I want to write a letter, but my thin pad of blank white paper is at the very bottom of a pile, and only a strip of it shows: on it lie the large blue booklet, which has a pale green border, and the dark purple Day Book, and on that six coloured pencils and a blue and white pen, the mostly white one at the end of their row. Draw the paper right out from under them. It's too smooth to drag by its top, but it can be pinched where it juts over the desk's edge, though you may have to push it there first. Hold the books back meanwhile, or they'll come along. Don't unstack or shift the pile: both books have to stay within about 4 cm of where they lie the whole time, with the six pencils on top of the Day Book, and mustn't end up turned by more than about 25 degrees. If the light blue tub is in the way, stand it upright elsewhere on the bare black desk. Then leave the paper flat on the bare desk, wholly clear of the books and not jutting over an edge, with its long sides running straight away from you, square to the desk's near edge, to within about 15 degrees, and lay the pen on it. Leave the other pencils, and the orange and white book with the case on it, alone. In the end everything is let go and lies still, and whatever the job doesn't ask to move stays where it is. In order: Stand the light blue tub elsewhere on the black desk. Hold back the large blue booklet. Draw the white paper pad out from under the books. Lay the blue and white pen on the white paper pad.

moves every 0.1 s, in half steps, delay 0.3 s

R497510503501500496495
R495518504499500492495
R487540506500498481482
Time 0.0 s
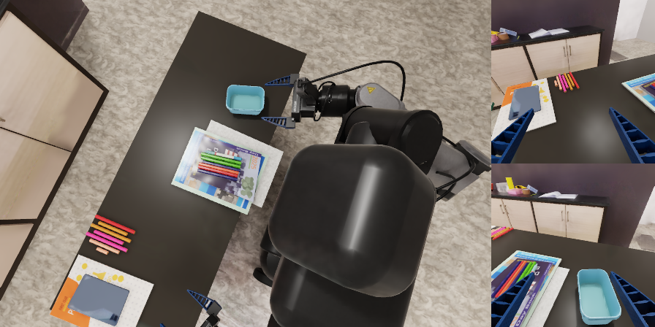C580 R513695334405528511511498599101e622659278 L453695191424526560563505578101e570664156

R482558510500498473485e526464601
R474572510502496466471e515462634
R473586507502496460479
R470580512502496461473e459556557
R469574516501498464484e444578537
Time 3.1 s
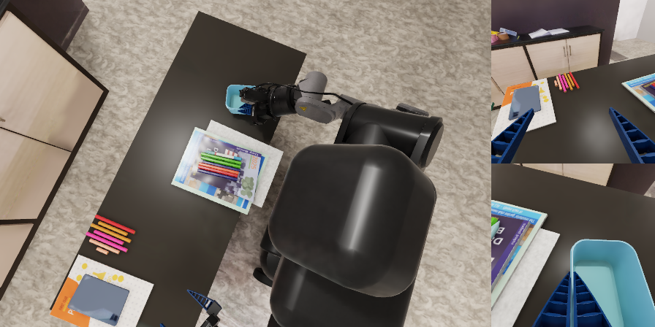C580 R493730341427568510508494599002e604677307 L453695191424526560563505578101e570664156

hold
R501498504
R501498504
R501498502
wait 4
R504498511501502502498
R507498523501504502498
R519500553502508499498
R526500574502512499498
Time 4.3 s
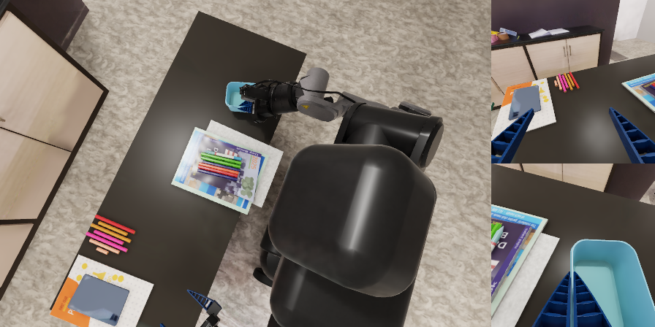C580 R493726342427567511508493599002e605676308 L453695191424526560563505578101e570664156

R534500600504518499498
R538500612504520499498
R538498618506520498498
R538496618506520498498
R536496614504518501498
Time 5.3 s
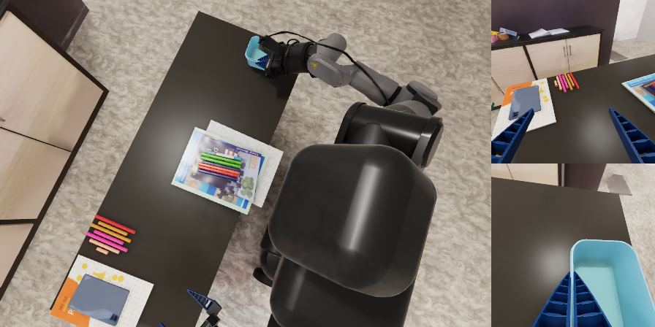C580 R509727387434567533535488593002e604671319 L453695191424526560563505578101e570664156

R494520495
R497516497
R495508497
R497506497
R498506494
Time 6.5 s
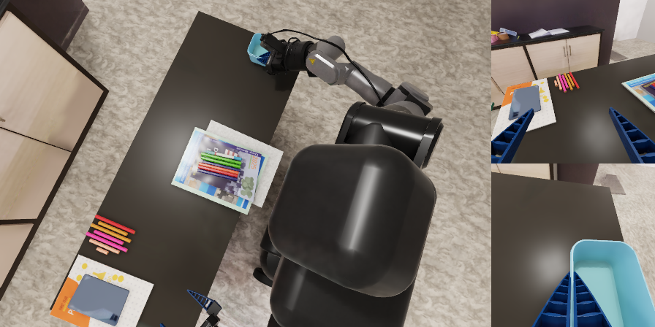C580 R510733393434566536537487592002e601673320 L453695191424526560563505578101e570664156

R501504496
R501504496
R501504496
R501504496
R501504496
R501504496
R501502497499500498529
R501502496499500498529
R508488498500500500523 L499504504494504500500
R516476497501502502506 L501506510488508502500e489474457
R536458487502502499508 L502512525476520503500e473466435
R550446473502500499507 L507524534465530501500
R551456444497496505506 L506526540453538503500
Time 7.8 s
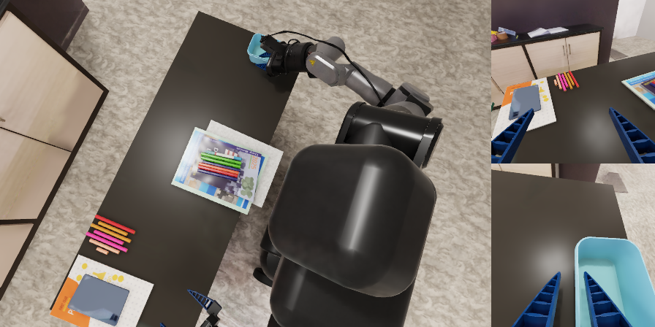C580 R511733391434567535537488592031e602673318 L453696191425527560564508577101e568663153

R547472416491490511500 L510528545449542504500
R542492394486488515500 L515528548447544506500e426478438
R538502387486488517500 L518528545447544506500
R538508381485486518500 L537540562468534512488
R540510382483486518500 L553552580490524520488
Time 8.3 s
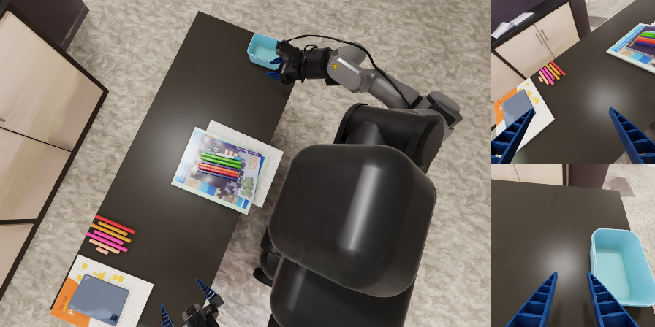C580 R520724375428564528532495595040e614666308 L455703200443550565582533547101e557655137

R548512386478488522500 L577560583501518516481
R553516389475490527500 L587560575502518514487
R560518397472492530500 L593564567504518511482
R565520400470494531500e495502464 L593564567504516513488
R568522403470492531500e499500490 L593566569502516514482e502506506
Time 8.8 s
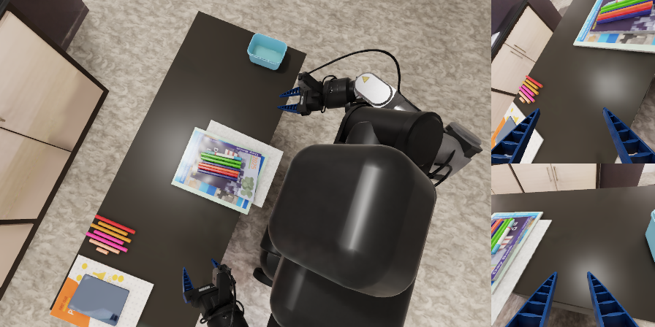C580 R529726344414551507517516597040e620663288 L467714216451556567583553517082e555658137

R569528394467490529500 L594566571502518512487e479518498
R552532399466488532500 L569552560506524519487
R522522445479494521500e486522536 L537530530505518517493
R512524446478492524500e485522578 L529530520505526523500
R508522451462502520500 L527524527512536536500
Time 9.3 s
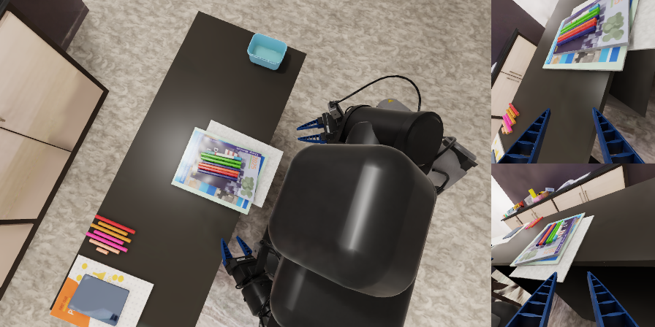C580 R545731316403523488499544590040e618666282 L488730233454546576576565506055e553660138

R496530461446514509500 L526526521513548548500
R484520478447520506500 L519520521518548549495
R482520476446520507500 L519522519518548549495
R477518482446522507500 L517522520516546550494
R474518485446524509500 L515522520516546550500
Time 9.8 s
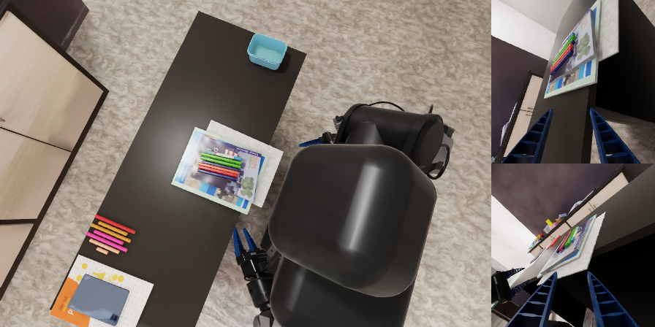C580 R547736306400502493496570572040e613672294 L495736239467525591552585495049e519667134

R468518491449526510500 L512520517516540545500
R465518494449526510500 L509518516515536539500
R465516496451524509500 L507514510509526527500
R468516498454522506500 L502510508505516517500
R474510498468514506500 L503504503502508508500
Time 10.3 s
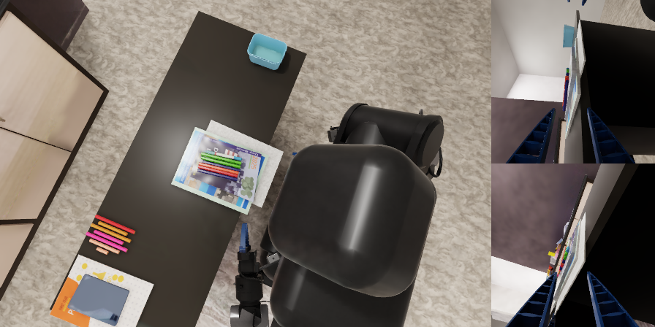C580 R541741303401498516503595530040e607677288 L499741243499503600510599497043e503678147

R484504497482510504500 Le483500512
R494504502492504501500 Le485498507
hold
hold
hold
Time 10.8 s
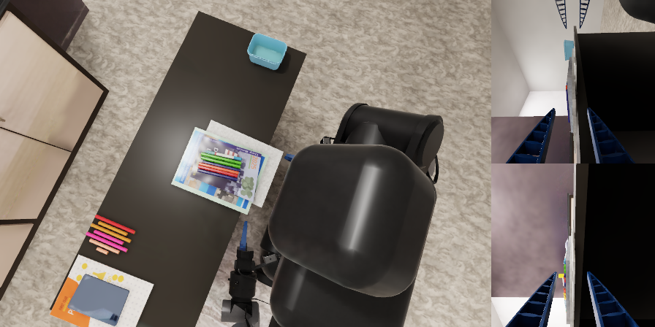C580 R535744303405500530501600500040e605679282 L500743244509500600500600500043e499681153

hold
hold
hold
hold
hold
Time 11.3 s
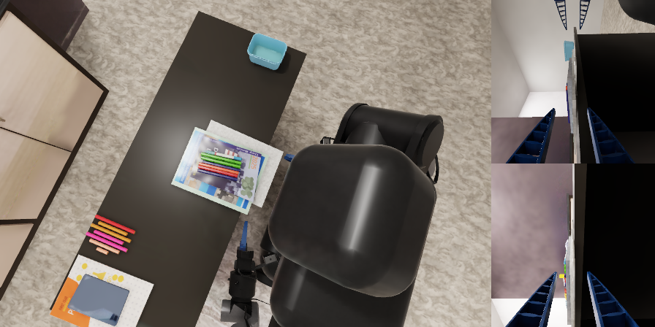C580 R535744303405501530500600500040e605679282 L500743244510500600500600500043e498681154

L501502510
L502502520
L504504539500500500491
L506504551500498500491
L506500553502498499487
L504500547502500499491
R489500504 L501502537500500500487
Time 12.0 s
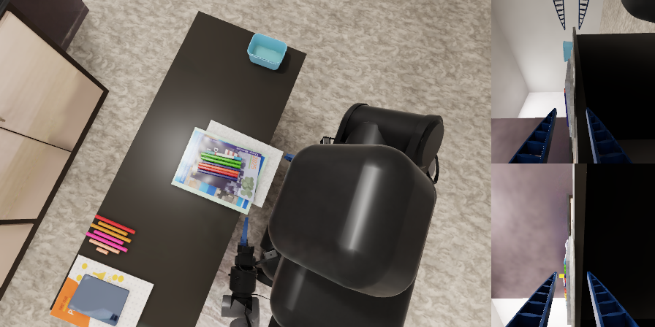C580 R535744303405501530500600500040e605679282 L501744249509501600500600500037e498682156

R477502507 L500502527500500500491
R464500513501500502486e495506516 L500500515500500500477
R455500516501500502486e492508521 L500500506500500500481
R457500510501498502482 L499500503502500499493
R466498507501500502489 L499500503506500498495e495506518
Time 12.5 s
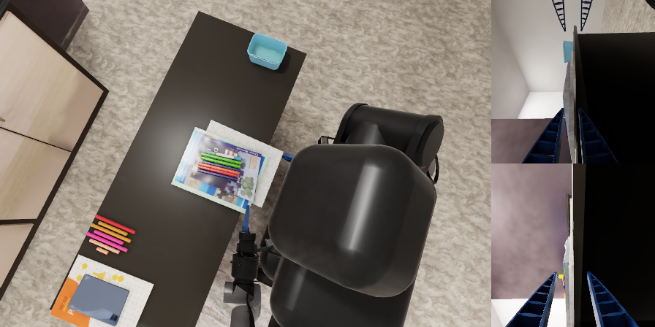C580 R533745304405501531501600499037e605679282 L502744258509500600500600500013e499684160

R482498504500500500477 L499500503508500498495
R492498501500500500482 L501498502508500498495
R498500501500500500494 L501498502508500498495
L501498502508500498495
L501498504
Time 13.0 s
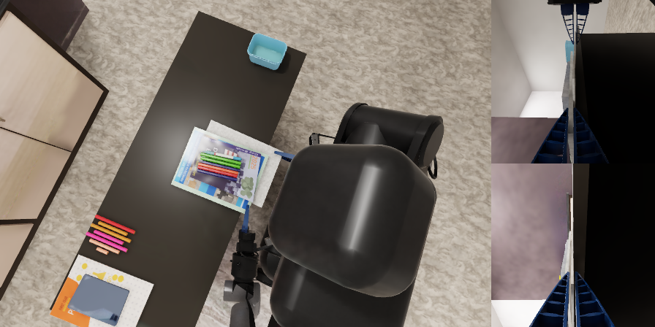C580 R525745306405500530500600499005e604680285 L502744258509496600501600504006e499686163

L501498504
L501498504
hold
hold
hold
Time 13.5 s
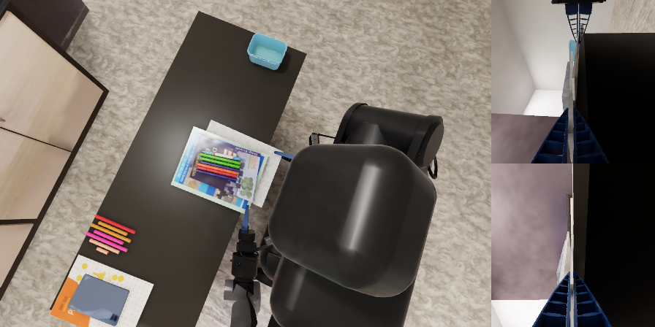C580 R525745306405501530500600499002e604680285 L502744259509493599502600507006e500687166

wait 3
R504500511
R508500525
R518500557
R525500584
R530500602
R529500604
R530498606
R529496604
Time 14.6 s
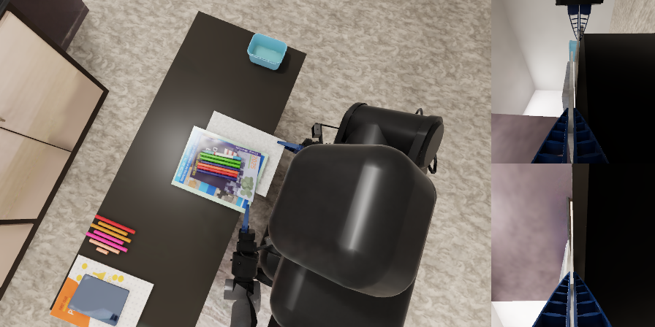C580 R528745316405500530500600499003e604680290 L502744259509493599502600507006e500687167

R531490604501500496498
R531488604500500494498e498490545
R529478590499500490498 L500502500496500501495
R522468577498500486498
R495474558498498488498 L499502498492500502495
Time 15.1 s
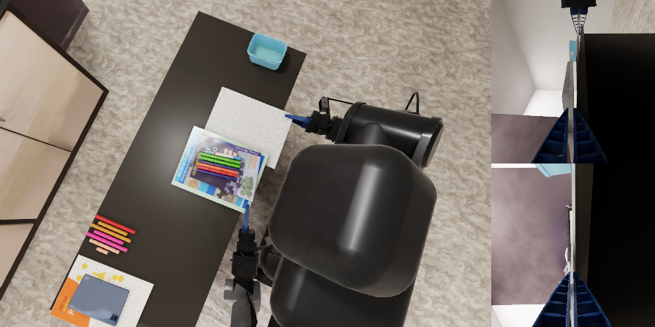C580 R537744344404502529502600498003e601679305 L502744259509492599503600507006e500687166

R465484549500498494498 L500504500490500503495
R442494542 L499502498492500502495
R435498540 L500504500492500502495
R446498530
R462498520
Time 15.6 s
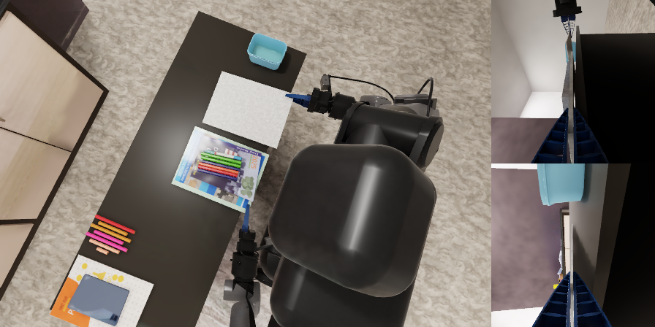C580 R534739360405510528509600497003e606672313 L502744259509497600501600503006e499686163

R483500512
R494498506
hold
hold
hold
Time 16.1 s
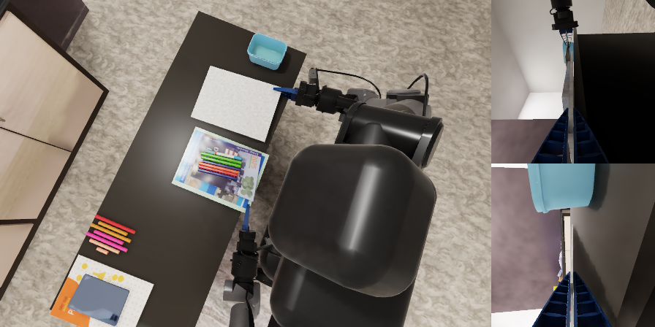C580 R525738365405510528509600497003e603674317 L502744259510499600500600501006e498685162

hold
R503502501498500492514 L499500498500498500514
R503504501495500485506 L499500498500498500510
R502506499491498473514 L499502498500500500522
R501508497488498464509 L499504498498500501515
R503504497490500470513 L501502489498500501512
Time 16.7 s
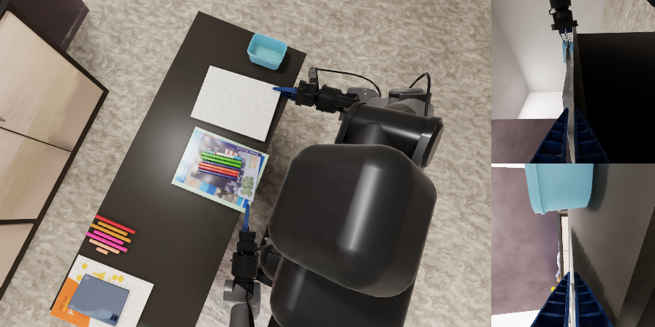C580 R525739366405514528513599496007e605672317 L502744259509500600500600501012e498685162

R506504494493500479508 L499502477
R517502493497500490500 L496504455500500500510
R527502491 L498504440500502500508
R542498487 L497506432498500501512
R551494484 L496504434498500501508
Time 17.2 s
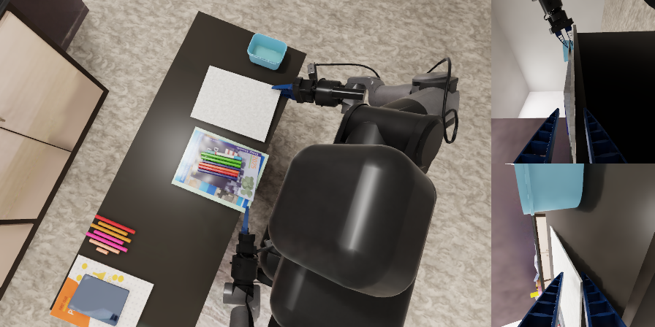C580 R525741365411537526535593489023e614660320 L501744256509499600500600501034e498684160

R521470481503496495500 L498504448497500499508
R485446480506492492500 L499504463
R458446474517480482500 L503502482
R454466466526472469500 L502502493
R446470463527468466500
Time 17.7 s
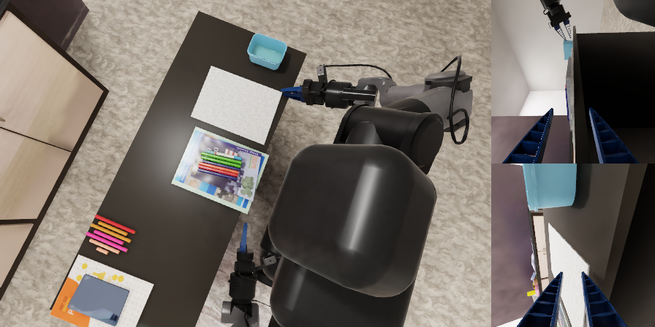C580 R532737362412540525538592490024e618653319 L500744242509500600500600500049e498681155

R443470459528466468500
R443472459528466468500
R443472459527466466500
R442472457527466466500
R440472456528466468500
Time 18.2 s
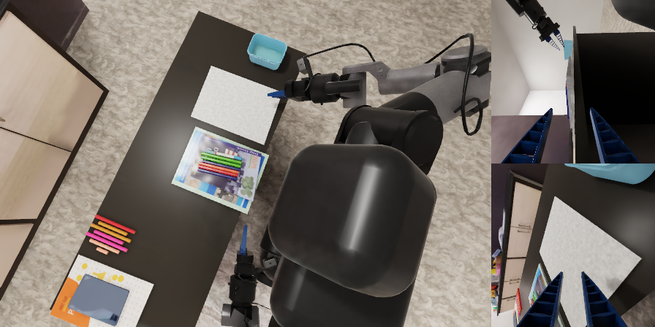C580 R519729354421559515561576521024e618641327 L500744241509500600500600500050e498681154

R443476453528464468500
R448482447527464466500e389466588
R448488437521460468500e376478577
R445490427513458469500
R447496418511456469500
